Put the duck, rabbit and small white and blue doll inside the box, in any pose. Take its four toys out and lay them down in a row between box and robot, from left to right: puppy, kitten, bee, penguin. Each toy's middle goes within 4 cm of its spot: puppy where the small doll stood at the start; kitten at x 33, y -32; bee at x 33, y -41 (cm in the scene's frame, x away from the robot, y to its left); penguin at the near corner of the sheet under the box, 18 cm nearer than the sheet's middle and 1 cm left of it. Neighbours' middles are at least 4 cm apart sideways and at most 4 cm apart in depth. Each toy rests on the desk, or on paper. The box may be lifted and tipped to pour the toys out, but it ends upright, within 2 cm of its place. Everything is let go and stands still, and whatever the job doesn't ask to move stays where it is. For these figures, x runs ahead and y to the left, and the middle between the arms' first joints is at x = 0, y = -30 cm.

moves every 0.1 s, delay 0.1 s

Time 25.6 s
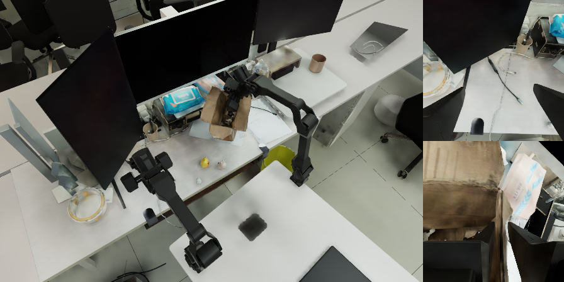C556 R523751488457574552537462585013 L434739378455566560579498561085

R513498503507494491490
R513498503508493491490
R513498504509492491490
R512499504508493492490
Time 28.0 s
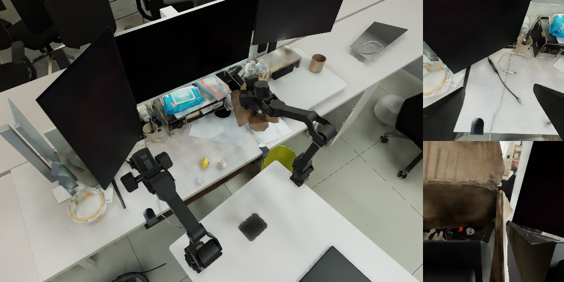C556 R547749501473526593476405519013 L434739378455566560579498561085

R504500503507501499490
R504501503506501499490
R504501503506501499490
R504502502504501499490
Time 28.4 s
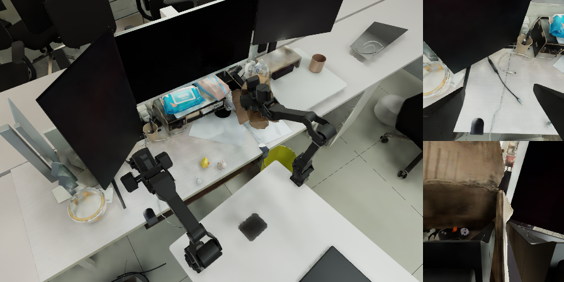C556 R548749502474518595475404512013 L434739378455566560579498561085

R503501502504501499490
R503500502505501499490
R505501503506502499490
R505501503506502500490
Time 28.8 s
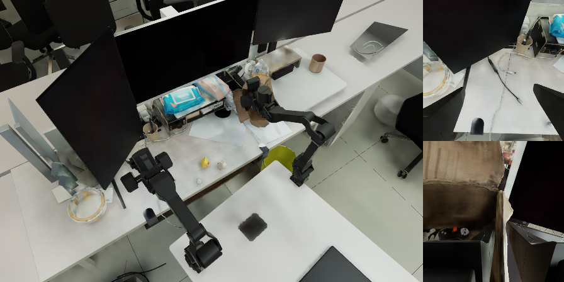C556 R550749503476511596474403505013 L434739378455566560579498561085

R505501503506502500490
R504501503506501499490
R503501502505501499490
R502501501
